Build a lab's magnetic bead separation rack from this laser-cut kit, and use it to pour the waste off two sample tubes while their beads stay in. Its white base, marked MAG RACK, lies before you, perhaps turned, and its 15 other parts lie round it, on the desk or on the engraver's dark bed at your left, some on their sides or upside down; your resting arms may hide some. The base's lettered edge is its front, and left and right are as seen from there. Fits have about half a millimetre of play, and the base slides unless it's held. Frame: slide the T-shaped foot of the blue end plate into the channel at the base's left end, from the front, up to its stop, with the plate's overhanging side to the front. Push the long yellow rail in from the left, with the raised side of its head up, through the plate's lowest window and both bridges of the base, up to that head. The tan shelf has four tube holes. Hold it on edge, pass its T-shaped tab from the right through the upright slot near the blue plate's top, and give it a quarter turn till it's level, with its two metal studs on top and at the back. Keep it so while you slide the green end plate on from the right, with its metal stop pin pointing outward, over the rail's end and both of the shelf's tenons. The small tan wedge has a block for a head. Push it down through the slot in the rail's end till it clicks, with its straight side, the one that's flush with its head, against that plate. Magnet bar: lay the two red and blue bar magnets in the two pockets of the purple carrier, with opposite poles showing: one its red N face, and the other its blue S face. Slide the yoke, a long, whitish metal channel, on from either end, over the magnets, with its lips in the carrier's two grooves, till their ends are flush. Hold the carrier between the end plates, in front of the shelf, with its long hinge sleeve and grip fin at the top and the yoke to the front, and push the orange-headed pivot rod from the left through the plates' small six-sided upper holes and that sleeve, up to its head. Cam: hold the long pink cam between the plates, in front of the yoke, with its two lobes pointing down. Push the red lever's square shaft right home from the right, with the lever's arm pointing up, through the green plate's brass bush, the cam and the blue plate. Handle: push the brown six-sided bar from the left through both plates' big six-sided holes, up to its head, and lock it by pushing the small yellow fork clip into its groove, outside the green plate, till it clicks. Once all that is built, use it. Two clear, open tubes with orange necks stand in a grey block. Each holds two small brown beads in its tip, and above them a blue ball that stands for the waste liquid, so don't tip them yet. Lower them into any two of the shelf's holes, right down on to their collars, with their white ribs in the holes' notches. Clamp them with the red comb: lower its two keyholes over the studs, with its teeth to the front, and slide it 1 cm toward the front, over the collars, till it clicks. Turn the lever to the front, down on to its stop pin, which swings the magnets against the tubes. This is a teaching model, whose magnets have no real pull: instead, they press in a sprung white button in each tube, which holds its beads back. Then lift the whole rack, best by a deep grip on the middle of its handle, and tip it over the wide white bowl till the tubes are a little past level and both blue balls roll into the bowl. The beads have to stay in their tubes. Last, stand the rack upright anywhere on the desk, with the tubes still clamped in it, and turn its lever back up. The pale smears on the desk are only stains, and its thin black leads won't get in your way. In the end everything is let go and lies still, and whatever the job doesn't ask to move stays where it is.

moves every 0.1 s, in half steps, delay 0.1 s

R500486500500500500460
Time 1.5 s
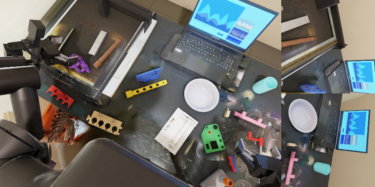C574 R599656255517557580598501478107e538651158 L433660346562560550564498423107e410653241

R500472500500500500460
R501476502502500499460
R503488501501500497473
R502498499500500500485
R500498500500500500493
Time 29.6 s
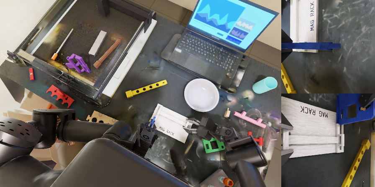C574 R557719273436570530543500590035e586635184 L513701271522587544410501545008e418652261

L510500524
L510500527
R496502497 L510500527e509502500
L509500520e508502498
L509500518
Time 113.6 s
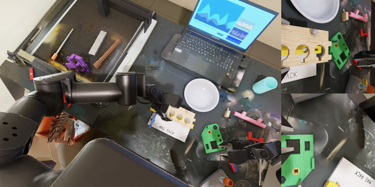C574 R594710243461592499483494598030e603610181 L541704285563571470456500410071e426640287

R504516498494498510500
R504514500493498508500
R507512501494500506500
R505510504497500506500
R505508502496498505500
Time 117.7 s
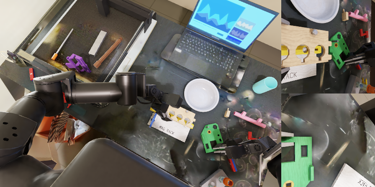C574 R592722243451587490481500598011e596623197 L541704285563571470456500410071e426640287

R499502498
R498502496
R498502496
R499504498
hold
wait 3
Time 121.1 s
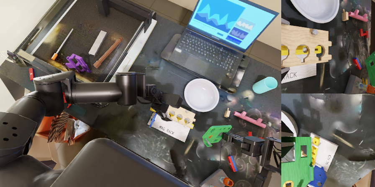C574 R587683259448576538415448489011e606599171 L541704285563571470456500410071e426640287

R490510507524474499490
R491514509525474496490
R490516510526474498490
R490518510524474499490
R490522510523476497490
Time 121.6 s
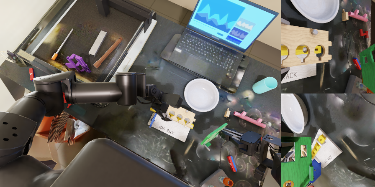C574 R585684263440568542421458456011e605601170 L541704285563571470456500410071e426640287

R490522512526476498490
R490528510526474498490
R490532510525476496490
R486536512526476498490
R486540512524474499490
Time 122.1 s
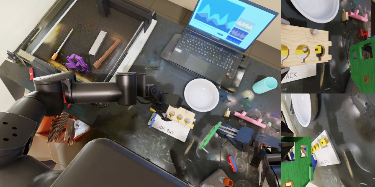C574 R582689267432559543434475429011e603608174 L541704285563571470456500410071e426640287

R484550513523474497490
R484552517525476496490
R482554514521480498490e463566542
R485550510515486499490e463558540
R489542508512490501490
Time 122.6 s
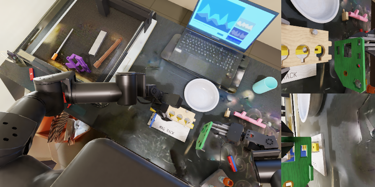C574 R578701271424552539451495413011e597622183 L541704285563571470456500410071e426640287

R492534506509492500490
R495524507506496499490
R494518506
R491514505
R490512503
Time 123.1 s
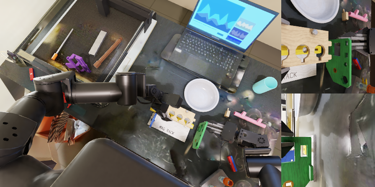C574 R576707272422550538456501410011e592629190 L541704285563571470456500410071e426640287

R492512502
R494512501
R492510502
R492510502
R494510501
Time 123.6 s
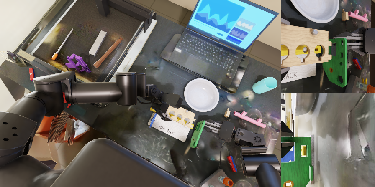C574 R574709274422550539456501410011e590630192 L541704285563571470456500410071e426640287

R497508499
R499504498
R498504496
R498504496
R498502496
hold
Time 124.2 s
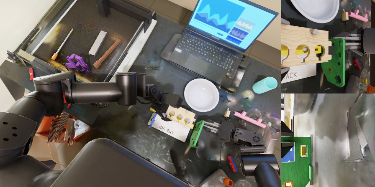C574 R574709274422550539456501410011e590631192 L541704285563571470456500410071e426640287

hold
R499504498
R499504498
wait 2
R497504499
R494502501 L498500501
R492502502499500503490
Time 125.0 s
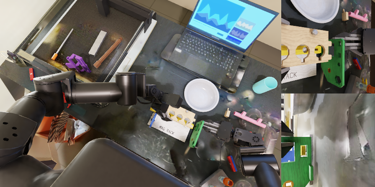C574 R574710274423550539456501410011e590631192 L541704285563571470456500410071e426640287

R489502501
R494502501
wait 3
R498498501
R496496502
R491498505
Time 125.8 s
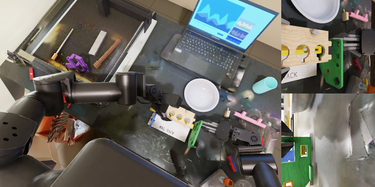C574 R572710274422549538456500410011e589631192 L541704285563571470456500410071e426640287

R485500506
R485500506
R485498506
R483498507
R483498507
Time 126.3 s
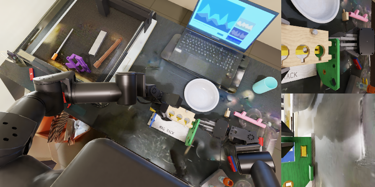C574 R569710276422549538456500410011e590631192 L541704285563571470456500410071e426640287

R483498507
R484500508
R486498508
R489498506
R491498505
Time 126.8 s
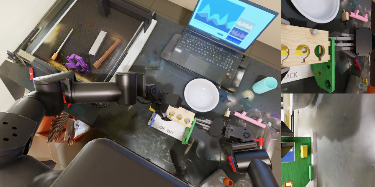C574 R565710277422549538456500410011e590631192 L541704285563571470456500410071e426640287

R491498505
R489498506
R489498506
R488498507
R488498507
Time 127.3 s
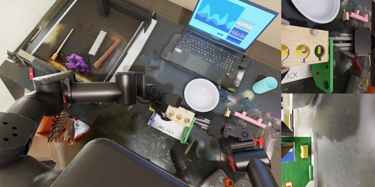C574 R564710278422550538456500410011e590631192 L541704285563571470456500410071e426640287

R488498504
R488498504
R488496504
R488496504
R488498504
R488498504
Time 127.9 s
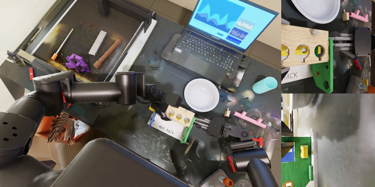C574 R564710278423550539455500411011e590631192 L541704285563571470456500410071e426640287

R488498504
R488496504
R492498502 L501500497500498500517
R496500500 L503500496500498500517
R499502498500500500490 L503500496500500500514
R504502498
hold
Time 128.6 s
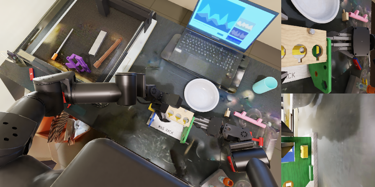C574 R563710278422550539456500410011e589631192 L541704285564571470457501410086e425640287

hold
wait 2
L482482509
L466460516
L459450524
L459450524
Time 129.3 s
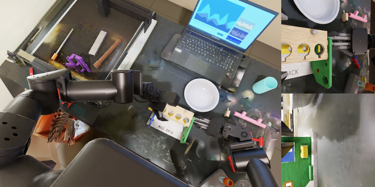C574 R563710278422550539455500410011e590631192 L537699286563571470457500410086e421638288

L454444524502500499461
L450436525502500499461
L447434524502500499472
L449434523502498499490
L449434523
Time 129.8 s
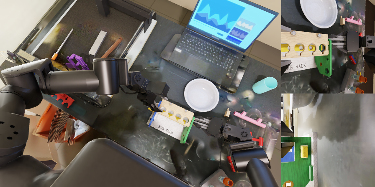C574 R563710278422550539455500410011e590631192 L525684291563571470457501410049e409631292

L448434521
L467462515
L488490507
hold
hold
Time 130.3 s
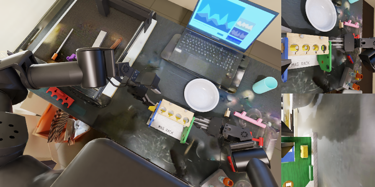C574 R563710278422550539455500410011e590631192 L517674295564571471457501410048e401624293

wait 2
L500520504500500504500e506506499
L498576513502498512500e523520497
L493638513508498523500e538536491
L483670502511502530500e548544488
L478656489511504528500e547540486
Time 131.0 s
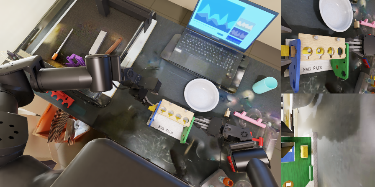C574 R563710278422550539455500410011e590631192 L515694298555580475458501409048e405628292

L484604486508504519500e533526489
L494544492504502507500e516512496
L501510497
hold
hold
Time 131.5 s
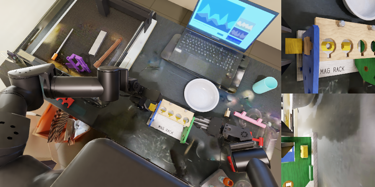C574 R563710278422550539455500411011e590631192 L513711296546586478456500410048e411633290

hold
L501504502
L501508502
L500510500
L502510499
L499510498
L501508497
